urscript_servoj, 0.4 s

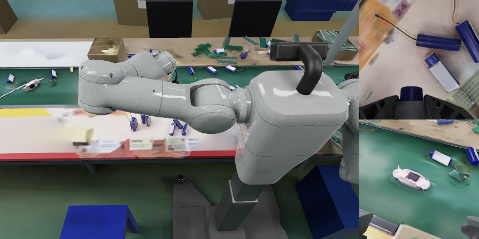R joints -110 -67 139 -113 -2 37 69, 365 -416 148, 77 28 -57, 36 -93 2, 79. L joints 80 17 -60 -125 -56 54 -30, 268 345 118, 5 -4 -100, -75 -66 -1, 20. Camera -407 294 886, 63 -1 -78, -1 -100 0
servoj([-1.9153, -1.1767, 2.4173, -1.9784, -0.0404, 0.6482, 1.2068]) # right
rq_move(0) # right
servoj([1.3973, 0.2929, -1.0437, -2.1897, -0.9860, 0.9504, -0.5260]) # left
rq_move(191) # left

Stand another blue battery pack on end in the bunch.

servoj([1.7856, 0.4627, -1.2868, -2.1656, -0.6885, 0.7532, -0.7265]) # left
rq_move(255) # left
